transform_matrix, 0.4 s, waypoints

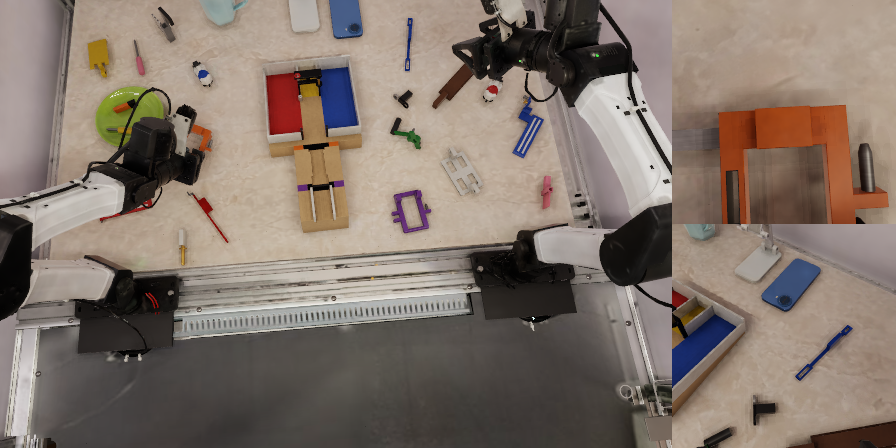R 362 -285 254, 66 49 -57, 60 -80 0, 66. L 295 273 34, 62 -16 -77, -39 -91 -12, 54. Camera -143 -11 912, 28 -2 -96, -8 -100 0
right matrix: 0.456 0.595 0.661 0.362 0.334 -0.804 0.493 -0.285 0.825 -0.004 -0.565 0.254; gripper: 0.066
left matrix: 0.684 -0.390 0.616 0.295 -0.375 -0.913 -0.162 0.273 0.626 -0.121 -0.771 0.034; gripper: 0.054

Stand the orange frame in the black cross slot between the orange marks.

right matrix: 0.476 0.667 0.574 0.360 0.336 -0.741 0.582 -0.258 0.813 -0.084 -0.576 0.265; gripper: 0.065
left matrix: 0.511 -0.433 0.743 0.329 -0.363 -0.892 -0.270 0.233 0.779 -0.132 -0.613 0.085; gripper: 0.042
